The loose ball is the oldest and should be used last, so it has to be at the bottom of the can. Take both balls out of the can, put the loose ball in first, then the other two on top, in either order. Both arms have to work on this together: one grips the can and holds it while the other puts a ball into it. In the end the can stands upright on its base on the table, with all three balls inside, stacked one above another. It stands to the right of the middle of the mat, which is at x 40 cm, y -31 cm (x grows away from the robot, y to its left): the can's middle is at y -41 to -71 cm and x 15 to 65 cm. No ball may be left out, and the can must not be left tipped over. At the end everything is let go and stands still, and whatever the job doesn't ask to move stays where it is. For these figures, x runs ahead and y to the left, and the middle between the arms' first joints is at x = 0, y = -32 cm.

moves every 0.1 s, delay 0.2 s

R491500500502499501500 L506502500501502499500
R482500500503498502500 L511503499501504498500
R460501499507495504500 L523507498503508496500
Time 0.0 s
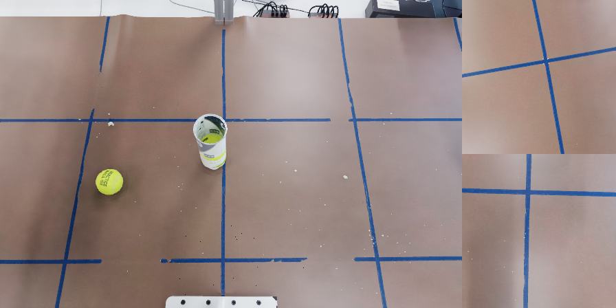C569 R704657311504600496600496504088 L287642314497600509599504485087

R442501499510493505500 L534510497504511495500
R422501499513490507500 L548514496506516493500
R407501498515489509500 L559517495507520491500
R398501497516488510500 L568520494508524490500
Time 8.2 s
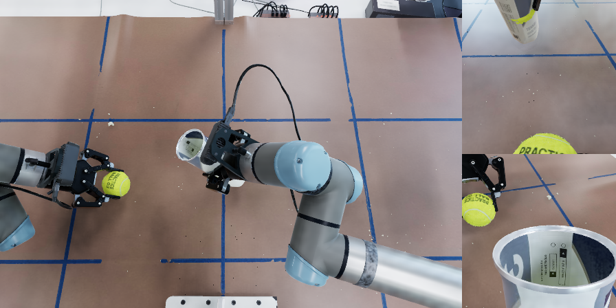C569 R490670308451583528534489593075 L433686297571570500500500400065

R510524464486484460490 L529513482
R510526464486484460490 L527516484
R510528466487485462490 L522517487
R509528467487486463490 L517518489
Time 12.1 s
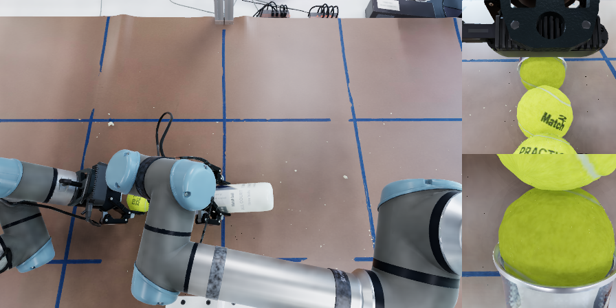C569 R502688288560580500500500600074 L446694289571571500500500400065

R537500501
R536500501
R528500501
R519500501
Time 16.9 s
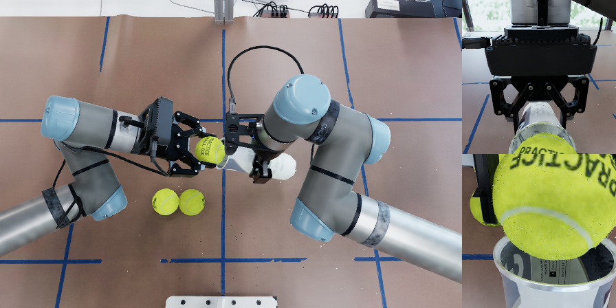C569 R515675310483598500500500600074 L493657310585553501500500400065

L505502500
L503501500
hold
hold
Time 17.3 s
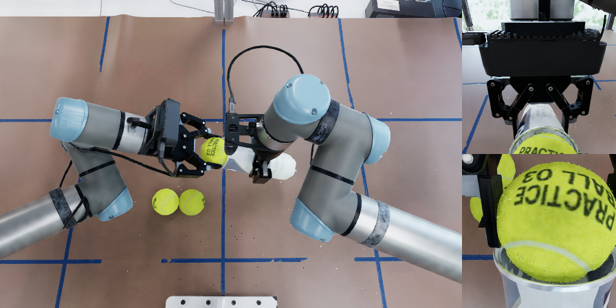C569 R515675310482598500500500600074 L496659310584553501500500400065

hold
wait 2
L499499500500500500522
L499500500500500500522
L491495500500500500522
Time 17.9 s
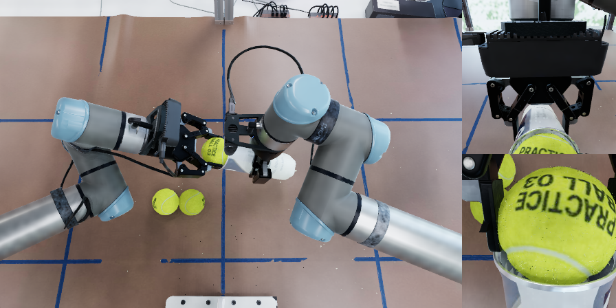C569 R515675310482598500500500600074 L496659310585553501500500400065

L483490500500500500522
L462489495500500503522
L443490491500500505510
L428505480500500510500
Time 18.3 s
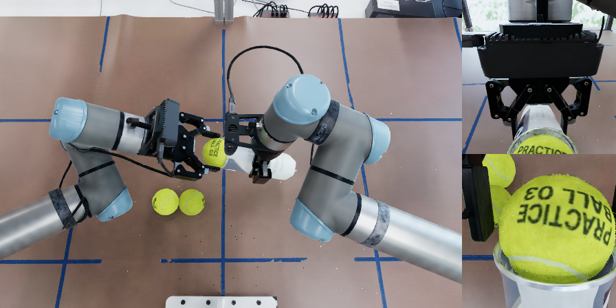C569 R515675310482598500500500600074 L495658309585553500500500400082

L418520471500500515500
L412533463500500518500
L409541458500500520500
L412544456500500521500
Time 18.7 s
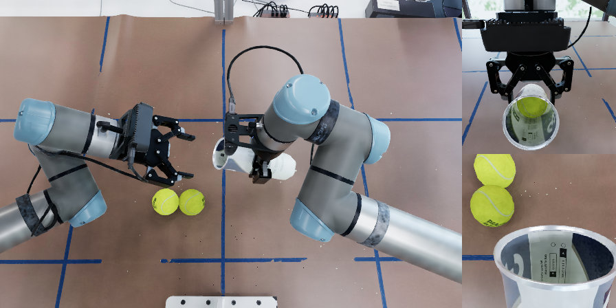C569 R515675310482598500500500600074 L480658305581559500500500400087

L415545456500500521500
L428538463500500518500
L440532469500500515500
L459521479499500510500
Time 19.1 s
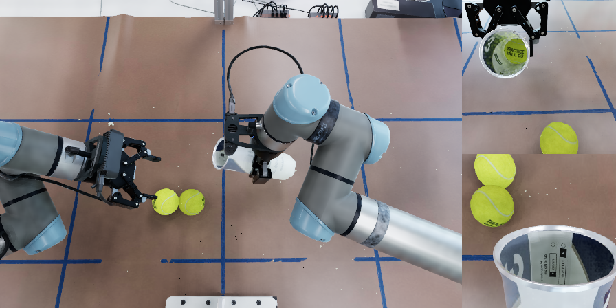C569 R515675310482598500500500600074 L461667296571570500500500400087

L474513487499500506500
L486507493500500503500
L492504496
L496502498
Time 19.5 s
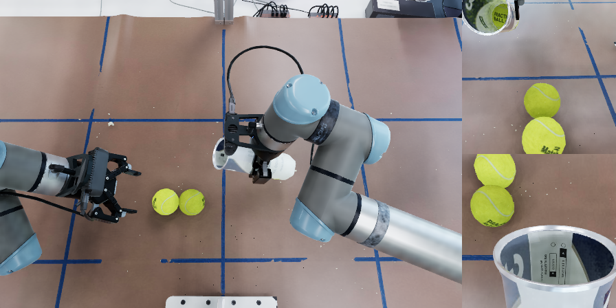C569 R515675310482598500500500600074 L447675289562578500500500400087

L498501499
hold
hold
hold
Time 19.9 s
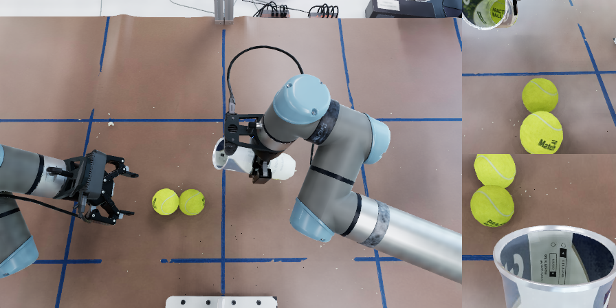C569 R515675310482598500500500600074 L446675288562579500500500400087

hold
L505507500
L511514500
L523529500
L533541500
L538548500
L541551499
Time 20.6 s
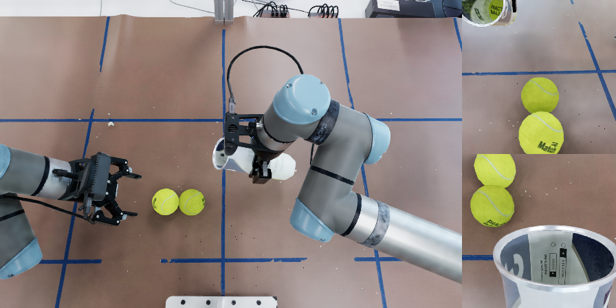C569 R515675310482598500500500600074 L447677288561579500500500400087

L536544499
L530537499
L521525500
L513516500
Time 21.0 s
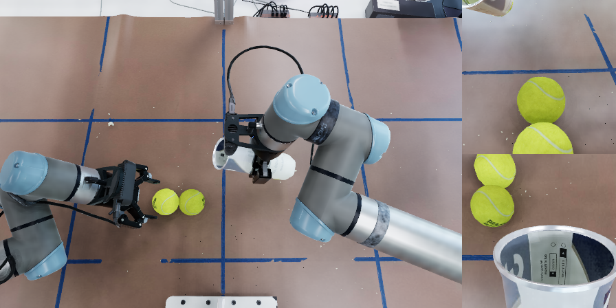C569 R515675310482598500500500600074 L457690288561579500500500400087

L507508500
L504504500
L502502500
hold
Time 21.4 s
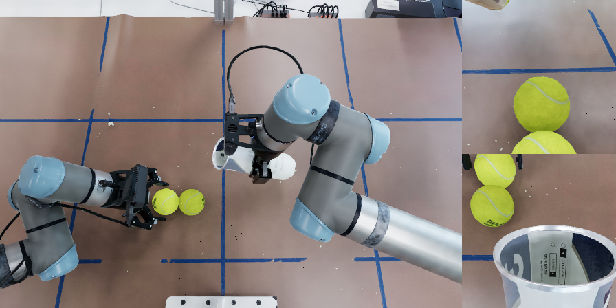C569 R515675310482598500500500600074 L461695288561579500500500400087

hold
hold
hold
hold
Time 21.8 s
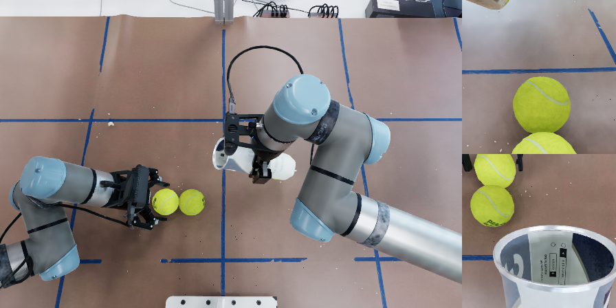C569 R515675310482598500500500600074 L461695288562579500500500400087

L500499500499500500460
L500499500499500500460
L500499500499500500460
hold
L499500502500500500460
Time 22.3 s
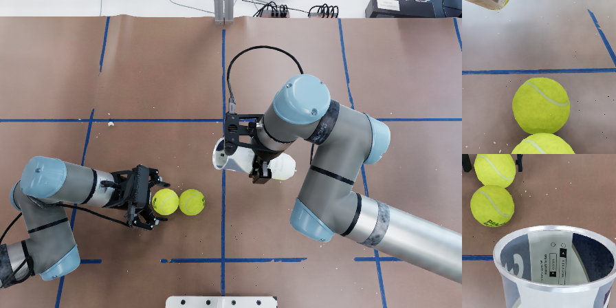C569 R515675310482598500500500600074 L462695288562579500500500400083

L499500502500500501460
L499493506501500499460
L499486510501500498460
L498470521501500495490
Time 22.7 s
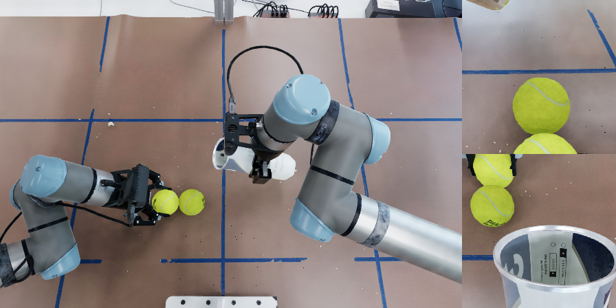C569 R515675310482598500500500600074 L461695288562579499500499400065

L497456530500500492490
L497440540500500489490
L499428547500500486490
L512421547500500484490
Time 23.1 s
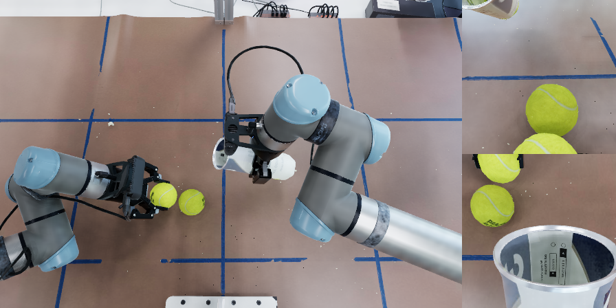C569 R515675310482598500500500600074 L461689293564577500500500400065

L526418545500500482490
L546424534500500482490
L563430525500500482490
L573444516500500483490
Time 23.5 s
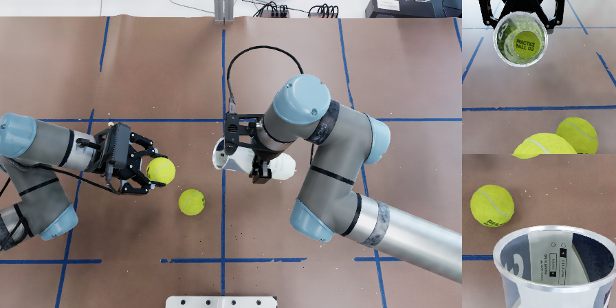C569 R515675310482598500500500600074 L463671304573568500500500400065

L578457510500500485490
L569476506500500489490
L559492502500500493490
L541500499500501496490
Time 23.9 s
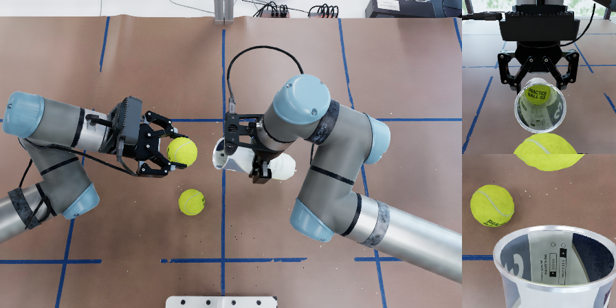C569 R515675310482598500500500600074 L479657310582557500501500400065

L526503498
L515503498
L508502498
L505501498
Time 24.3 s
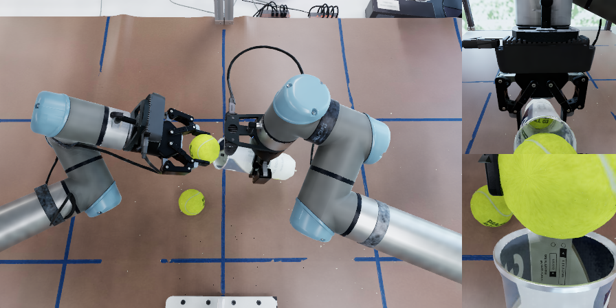C569 R515675310482598500500500600074 L490656310584554500500500400065

L503500498
L501500498
hold
hold
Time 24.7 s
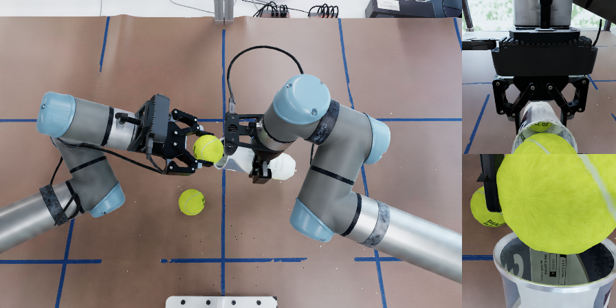C569 R515675310482598500500500600074 L492656310585553500500500400065

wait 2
L503502500
L507505500
L511508500
L515510500
L513508501
L510506501
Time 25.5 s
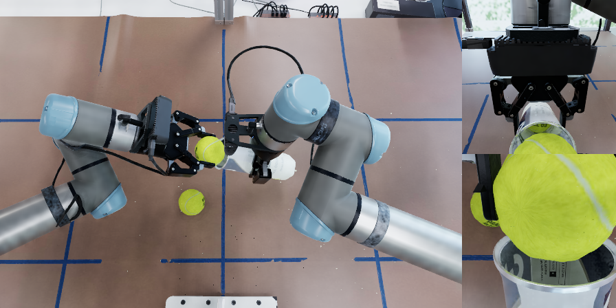C569 R515675310482598500500500600074 L493657310585553500500500400065

L506504501
L504502500
L502501500
hold
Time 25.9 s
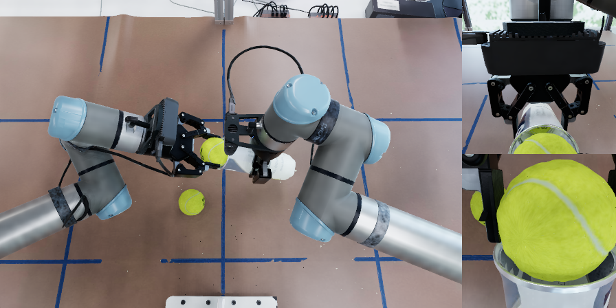C569 R515675310482598500500500600074 L495658310585553500500500400065

hold
hold
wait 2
L500500500500500500522
L500500500500500500522
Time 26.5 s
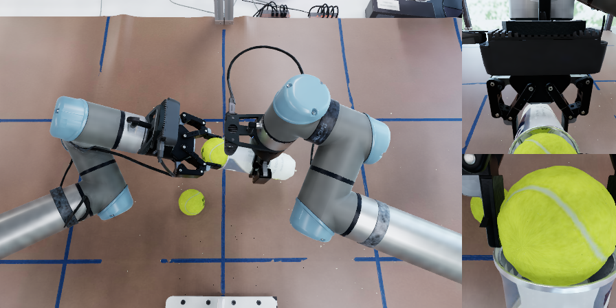C569 R515675310482598500500500600074 L496659310585553500500500400065

L492495500500500500522
L483490500500500500522
L464492492500499504522
L445496485500499508510
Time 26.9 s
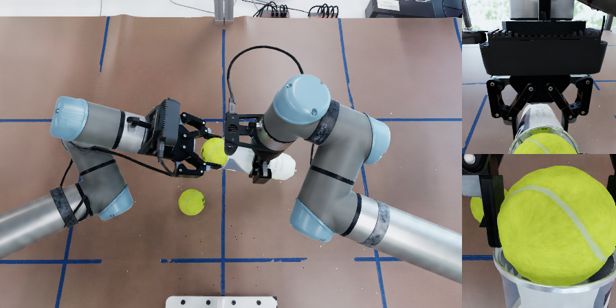C569 R515675310482598500500500600074 L496658309585553500500500400071

L436516471500499515500
L431533458500499520500
L432546451500500524500
L435554446500500525500
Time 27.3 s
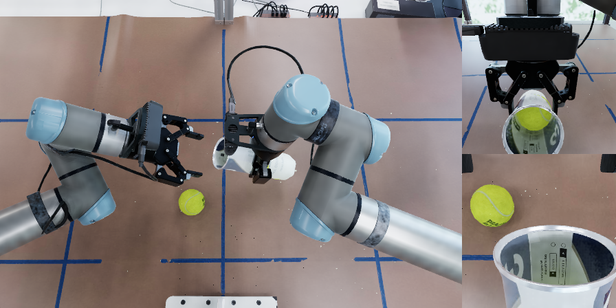C569 R515675310482598500500500600074 L485658306581558500500500400087

L444549452500500522500
L453542459500500519500
L468529472500500513500
L480518482500500508500
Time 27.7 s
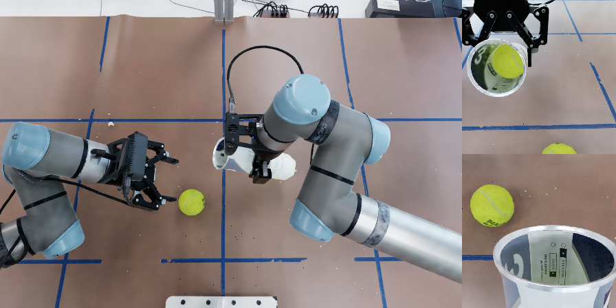C569 R515675310482598500500500600074 L470670294569573500501500400087

L489510490500500505500
L494505495
L497503498
L498501499
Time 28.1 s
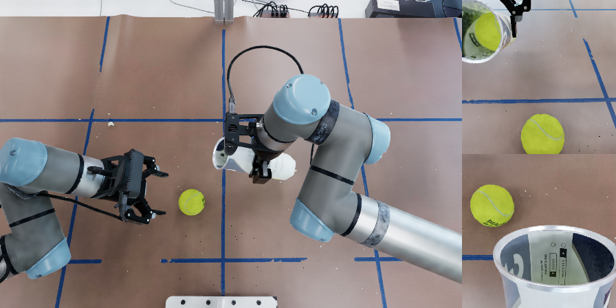C569 R515675310482598500500500600074 L464675289562578500501500400087

hold
hold
hold
hold
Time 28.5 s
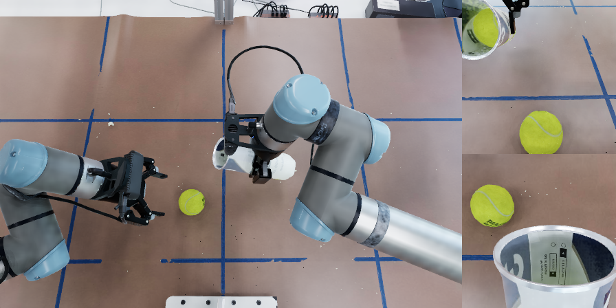C569 R515675310482598500500500600074 L463676288561579500501500400087

hold
L506507500
L511514500
L523529500
L533541500
L538548500
L541551499
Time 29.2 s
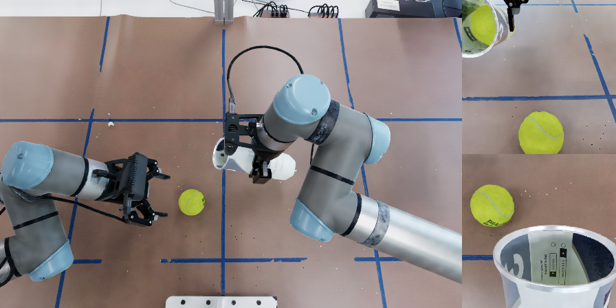C569 R515675310482598500500500600074 L466679288561579500501500400087

L536544499
L530537499
L521525499
L513515500
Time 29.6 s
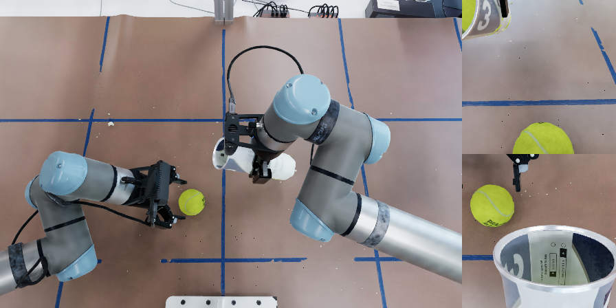C569 R515675310482598500500500600074 L474690288561579500501500400087

L507508500
L504504500
L502502500
hold
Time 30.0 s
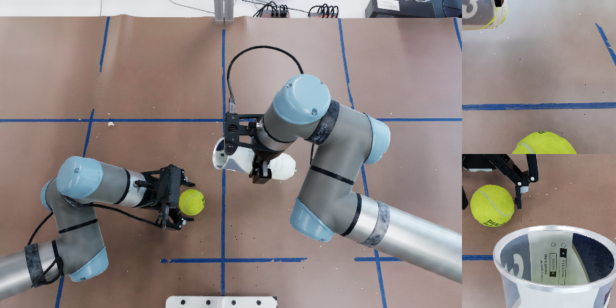C569 R515675310482598500500500600074 L478695288561579500501500400087

hold
hold
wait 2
L500500500500500500460
L500500500500500500460
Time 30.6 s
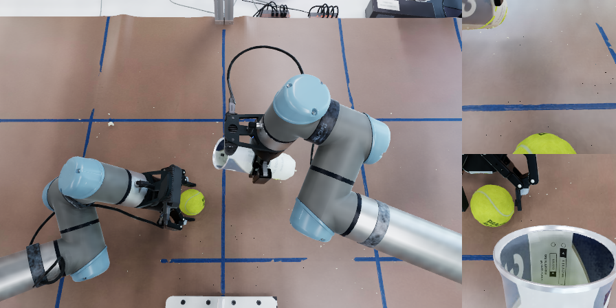C569 R515675310482598500500500600074 L479695288561579500501500400087

L500500500500500500460
hold
L500499500500500500460
L500499500500500500460
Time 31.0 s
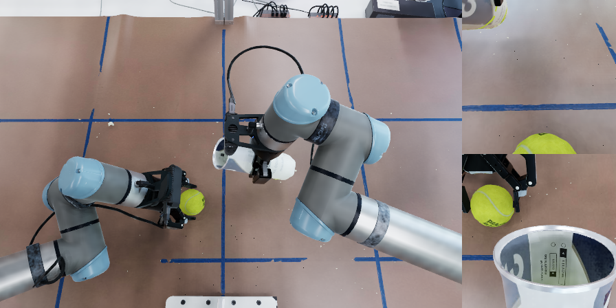C569 R515675310482598500500500600074 L479695288561579500501500400080

L499493505500500498460
L499486510500500497460
L497469522500500494490
L495454534500500492490
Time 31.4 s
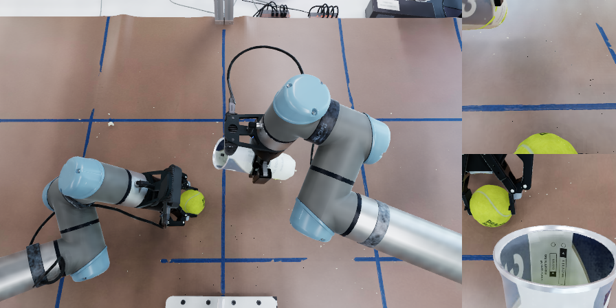C569 R515675310482598500500500600074 L479695288562579500500500400065

L495437544500500489490
L495425551500500486490
L502415551501500483490
L509408548501500480490
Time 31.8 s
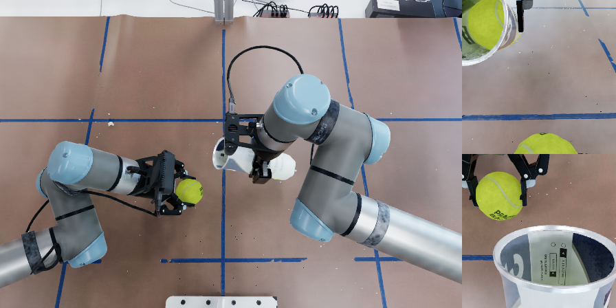C569 R515675310482598500500500600074 L478686295566575500501499400065

L524414538501500478490
L536421528500500478490
L540448518500500483490
L541471511500500488490
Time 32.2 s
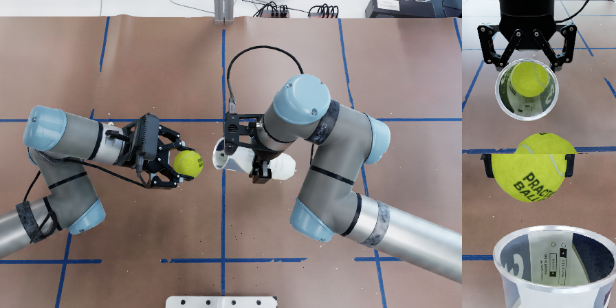C569 R515675310482598500500500600074 L479668305576565500501500400065

L530487506500500493490
L520496504500500496490
L512500501
L506500500
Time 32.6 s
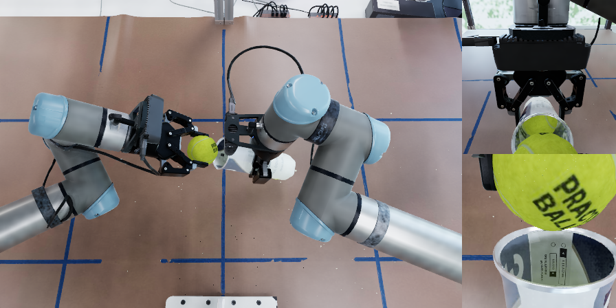C569 R515675310482598500500500600074 L489656310584554500501500400065

L503500500
hold
hold
hold
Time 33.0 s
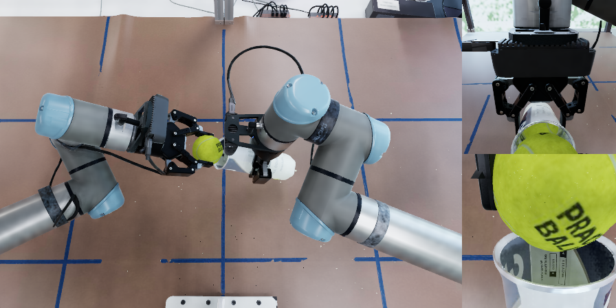C569 R515675310482598500500500600074 L491656310585553500501500400065

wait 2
L502502500
L505504500
L508506500
L510507500
L511508500
L512508500
L509506500
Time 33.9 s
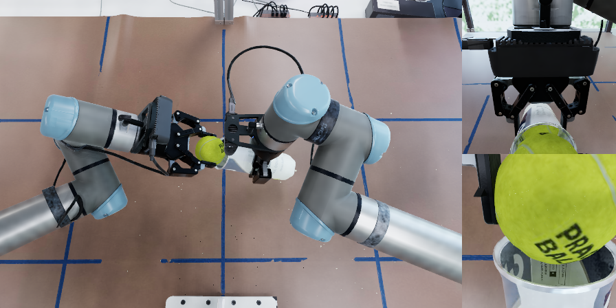C569 R515675310482598500500500600074 L493657310585553500501500400065

L506504500
L503502500
L502501500
hold
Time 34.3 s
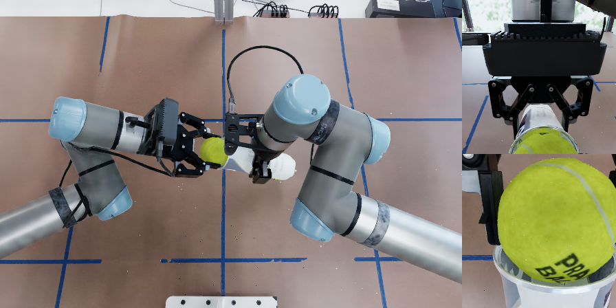C569 R515675310482598500500500600074 L495658310585553500501500400065

hold
hold
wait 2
L499500500500500500522
L499500500500500500522
